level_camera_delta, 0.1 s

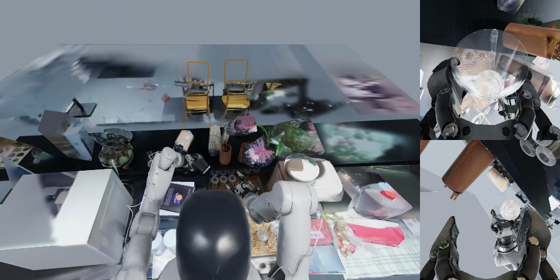R 119 925 572, -42 24 88, -56 70 -46, 85. L -81 910 676, 60 67 43, 60 -74 32, 72. Camera 1196, -1 73 68, 100 1 0

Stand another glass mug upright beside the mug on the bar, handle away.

R531504476479522510499 L475494500511498517459
